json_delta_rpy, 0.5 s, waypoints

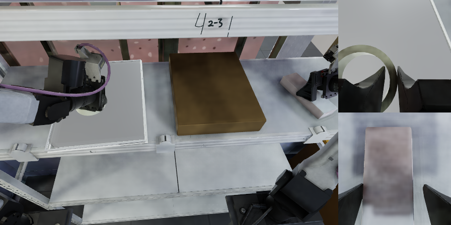R 387 -593 36, 79 23 -57, 29 -96 1, 86. L 348 148 75, 77 -25 -58, -31 -95 0, 18. Camera -95 -16 568, 61 -7 -79, -8 -100 3

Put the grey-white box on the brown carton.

{"right": {"position": {"x": -5.7, "y": 7.2, "z": -18.4}, "rotation": {"roll": 1.6, "pitch": 1.7, "yaw": 0.0}, "grip": 1.00}, "left": {"rotation": {"roll": 0.0, "pitch": 0.0, "yaw": 0.1}, "grip": 0.00}}
